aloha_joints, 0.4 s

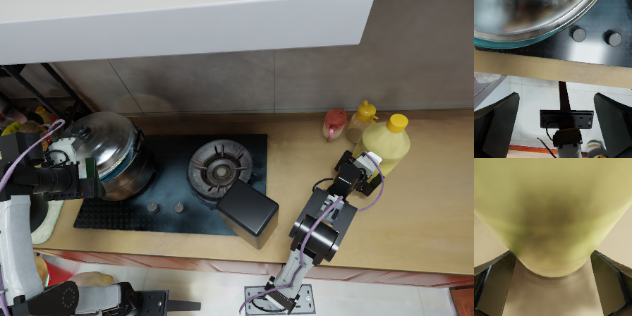R joints -37 115 49 52 13 4, 387 -565 78, 62 -75 -23, -77 -64 -2, 87. L joints 11 85 109 -87 4 10, 271 277 314, 45 2 -89, 1 -100 -1, 87. Camera -22 -211 915, 51 9 -85, -3 -99 -12
[0.195, 1.486, 1.910, -1.527, 0.074, 0.172, 1.00, -0.642, 2.006, 0.854, 0.911, 0.225, 0.076, 1.00]

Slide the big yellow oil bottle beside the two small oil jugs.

[0.047, 1.275, 1.577, -1.318, 0.073, 0.092, 1.00, -0.797, 2.140, 1.097, 0.814, 0.011, -0.005, 1.00]
